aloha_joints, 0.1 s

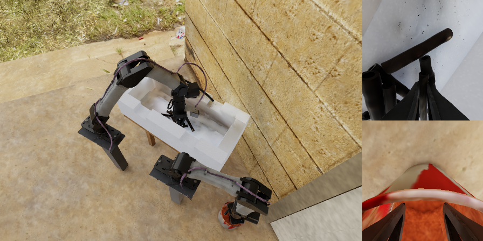R joints -82 182 85 14 -3 -27, 54 -541 90, 7 -9 -99, -82 -57 -1, 51. L joints -39 132 83 -46 22 20, 253 -83 417, -31 -24 -92, -79 -47 39, 10. Camera -252 -374 1401, 45 26 -85, 50 -87 0
[-0.687, 2.297, 1.445, -0.808, 0.391, 0.352, 0.11, -1.439, 3.184, 1.475, 0.239, -0.059, -0.474, 0.57]

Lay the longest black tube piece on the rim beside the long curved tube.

[-0.677, 2.267, 1.467, -0.863, 0.386, 0.368, 0.07, -1.439, 3.125, 1.414, 0.242, -0.060, -0.474, 0.51]
